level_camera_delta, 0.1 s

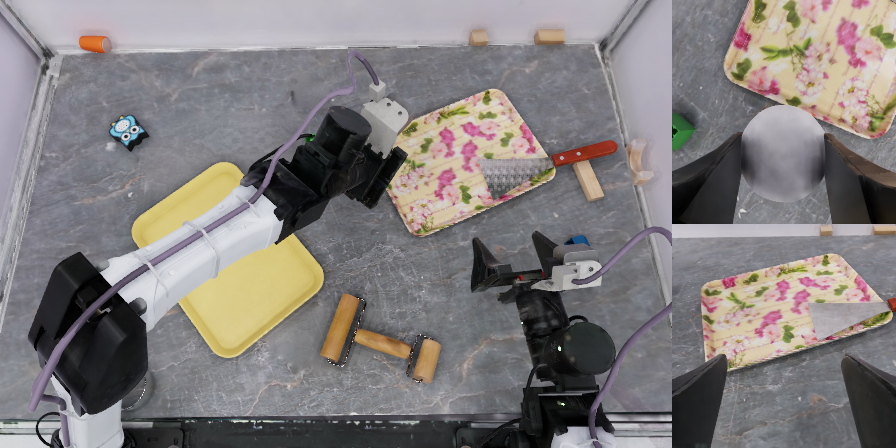R 241 680 227, -13 2 99, 99 6 13, 85. L 45 694 355, 53 61 59, 74 1 -68, 55. Camera 817, -2 94 35, 100 2 0

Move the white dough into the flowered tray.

R500500500 L533519499495504504459
